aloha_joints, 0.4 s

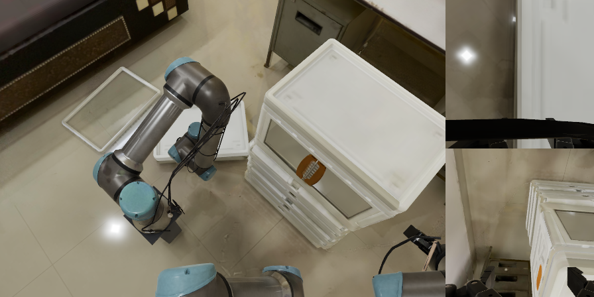R joints 44 -127 110 -96 -70 -41, 378 -371 837, 49 -1 -87, 1 100 0, 87. L joints 89 -24 131 -201 -86 43, 396 450 121, 7 8 -99, 70 71 11, 50. Camera -7 -60 1572, 31 27 -91, 66 -75 0
[1.548, -0.419, 2.283, -3.505, -1.494, 0.756, 0.57, 0.771, -2.210, 1.925, -1.673, -1.219, -0.714, 0.99]

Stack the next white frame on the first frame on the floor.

[1.558, -0.318, 2.212, -3.534, -1.495, 0.765, 0.57, 0.771, -2.210, 1.925, -1.673, -1.219, -0.714, 0.99]
